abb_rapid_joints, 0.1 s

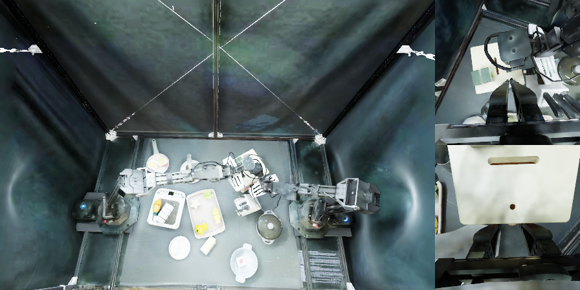R joints -19 -13 52 -24 34 58, 133 -208 56, 32 22 -92, 53 -85 -2, 37. L joints 12 30 -22 10 46 -16, 155 -130 158, 24 -55 -80, -92 -39 -1, 0. Camera -219 -10 1237, 44 0 -90, 2 -100 1
T_ROB_R: MoveAbsJ [-18.9,-12.7,52.1,-23.9,33.5,58.2], vmax, fine, tool0;
T_ROB_R: g_MoveTo 37.1;
T_ROB_L: MoveAbsJ [11.7,29.8,-22.0,10.2,46.1,-16.2], vmax, fine, tool0;
T_ROB_L: g_MoveTo 0.0;

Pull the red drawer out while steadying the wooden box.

T_ROB_R: MoveAbsJ [-19.5,-12.6,52.7,-23.9,33.5,58.2], vmax, fine, tool0;
